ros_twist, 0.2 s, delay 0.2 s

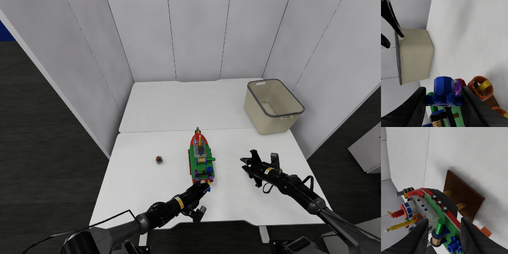R 320 -168 232, 69 39 -60, -59 -18 -79, 33. L 225 18 196, 53 -75 -38, -24 29 -92, 35. Camera -45 70 929, 65 0 -76, -3 -100 -3

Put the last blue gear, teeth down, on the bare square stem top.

right_twist: {linear: {x: -0.146, y: 0.185, z: 0.120}, angular: {x: 0.92, y: 0.76, z: 0.31}}
right_gripper: {position: 0.034}
left_twist: {linear: {x: 0.008, y: 0.013, z: 0.047}, angular: {x: -0.17, y: -0.15, z: 0.05}}
left_gripper: {position: 0.000}
